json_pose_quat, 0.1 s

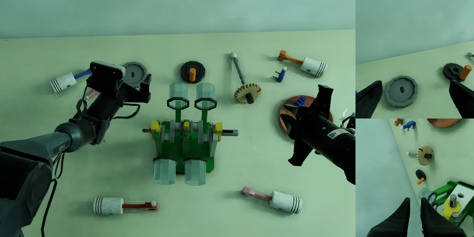R 332 -221 230, 75 27 -60, -66 26 -71, 16. L 507 139 125, 87 -31 -38, -33 -94 1, 98. Camera 18 12 855, 44 0 -90, -2 -100 -1
{"right": {"position": [0.332, -0.221, 0.230], "rotation": [0.415, -0.588, 0.675, -0.161], "gripper": 0.016}, "left": {"position": [0.507, 0.139, 0.125], "rotation": [0.099, 0.818, -0.136, 0.550], "gripper": 0.098}}

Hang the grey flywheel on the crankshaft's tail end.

{"right": {"position": [0.345, -0.237, 0.217], "rotation": [0.398, -0.552, 0.721, -0.131], "gripper": 0.015}, "left": {"position": [0.520, 0.154, 0.086], "rotation": [0.092, 0.839, -0.150, 0.515], "gripper": 0.100}}
